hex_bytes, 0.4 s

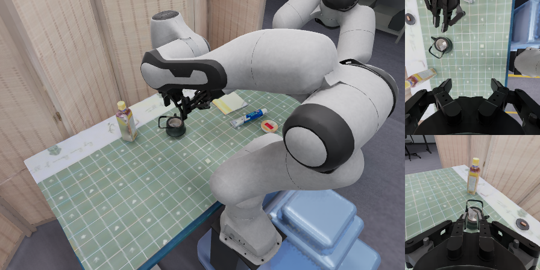R -47 754 879, -79 61 -3, -10 -9 99, 22. L -94 617 686, 0 100 3, 66 3 -75, 85. Camera 929, 0 73 68, 100 0 0

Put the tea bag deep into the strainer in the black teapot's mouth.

80A7FB80780B80080ABDC800800800800800800001
